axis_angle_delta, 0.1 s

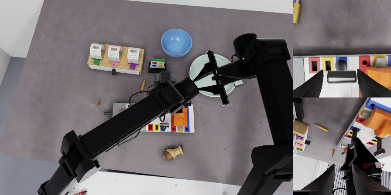R 394 -138 173, -11 69 -71, -92 -34 -19, 25. L 344 -40 76, 26 1 -97, 6 -100 0, 46. Camera 144 5 763, 31 3 -95, 9 -100 0

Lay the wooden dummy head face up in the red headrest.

right position: 0.0 0.0 0.0; rotation: 0.00 0.68 -0.73 0.1; gripper: 2.4
left position: -0.1 0.0 1.2; rotation: -0.65 -0.76 0.02 0.5; gripper: 4.6
